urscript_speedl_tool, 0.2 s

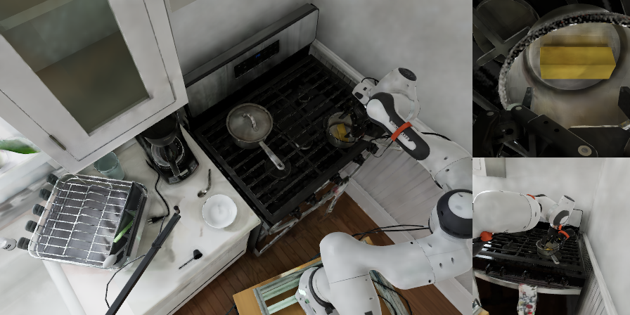R 459 1094 682, -32 95 -2, 11 2 -99, 88. Camera 1198, 0 90 44, 100 0 0

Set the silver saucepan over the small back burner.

speedl(in_tool([-0.015, 0.056, -0.152, 0.15, 0.24, -0.40]), a=5)
rq_move(22)
